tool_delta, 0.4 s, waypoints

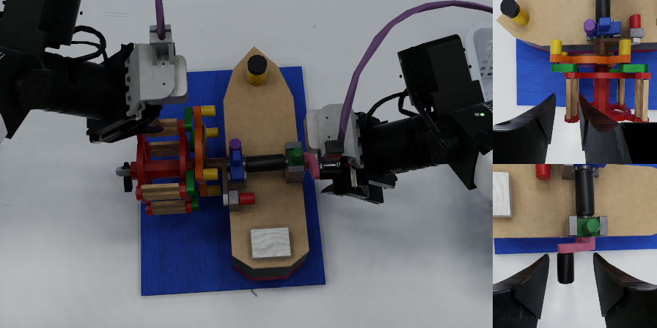R 107 733 284, -78 63 4, -7 -15 99, 50. L -100 674 330, 74 65 15, 7 15 -99, 24. Camera 860, 1 93 37, 100 -1 0

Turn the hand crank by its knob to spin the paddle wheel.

R495496499500498501495 L514507453496501495499
